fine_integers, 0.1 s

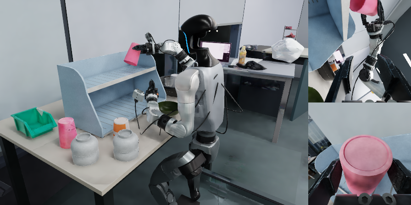R 422 -91 328, 82 57 -5, 50 -75 -42, 64. L 256 2 183, 52 -72 46, -44 24 87, 36. Camera -343 922 528, 49 -78 -37, -85 -53 0
42235,-9119,32755,-18779,-1669,-15469,6408,25555,193,18331,11016,2231,7512,3632

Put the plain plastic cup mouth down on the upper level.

45186,-10508,31904,-20878,-1990,-15897,4660,25599,154,18269,11103,2263,7572,3594
